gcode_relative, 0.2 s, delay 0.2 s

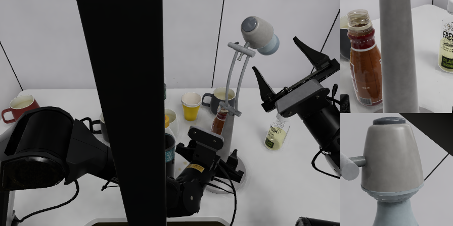R 242 -227 399, 81 42 41, 3 -73 68, 80. L 224 -143 159, 81 -51 -28, -54 -84 -3, 69. Camera -200 -13 653, 75 -1 -66, -2 -100 0

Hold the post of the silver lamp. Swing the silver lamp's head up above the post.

T1 G91 G1 X-1.3 Y-0.3 Z0.8 A0.1 B-0.2 C-0.1 S80.4
T2 G91 G1 X0.1 Y0.8 Z0.3 A0.0 B0.0 C0.0 S69.9
